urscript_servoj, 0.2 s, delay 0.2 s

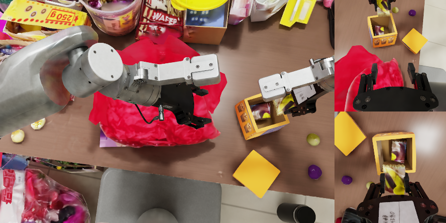R joints 107 60 -119 -99 22 12 74, 371 -258 153, -11 17 -98, 94 34 -5, 32. L joints -51 38 55 -121 -59 64 -21, 319 -57 229, 6 -74 -67, -98 -18 11, 54. Camera 149 8 865, 23 0 -97, 12 -99 2
servoj([1.8654, 1.0542, -2.0683, -1.7327, 0.3803, 0.2133, 1.2946]) # right
rq_move(137) # right
servoj([-0.8879, 0.6702, 0.9644, -2.1056, -1.0234, 1.1182, -0.3736]) # left
rq_move(58) # left

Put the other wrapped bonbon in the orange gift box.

servoj([1.9184, 1.0362, -2.1327, -1.7644, 0.4059, 0.1954, 1.2681]) # right
rq_move(148) # right
servoj([-0.9242, 1.1605, 0.9605, -2.2103, -1.0728, 0.9313, -0.6469]) # left
rq_move(53) # left
